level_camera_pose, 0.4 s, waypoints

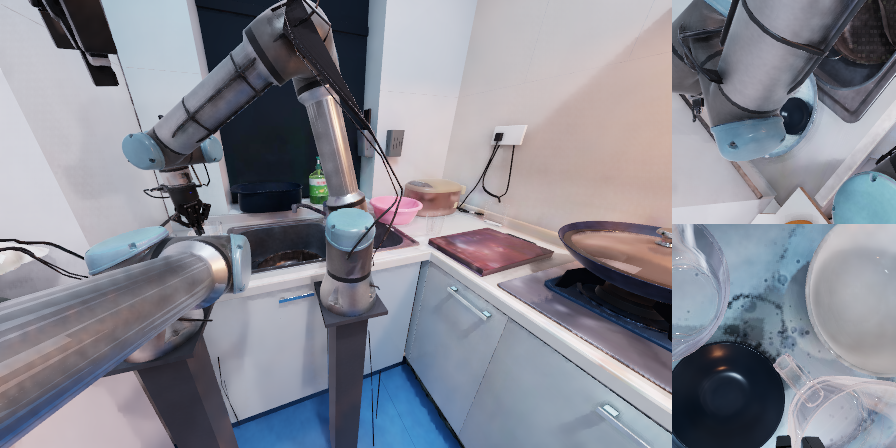R -475 297 657, 6 99 10, 41 -12 90, 8. L -331 -88 331, -36 82 44, 74 54 -40, 87. Camera 607, 0 38 93, 100 -1 0
R381574414506599510541488590008 L417478333464582544574554460087

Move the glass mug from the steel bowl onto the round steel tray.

R382579415506599510541488590022 L417478333465583544575553460088
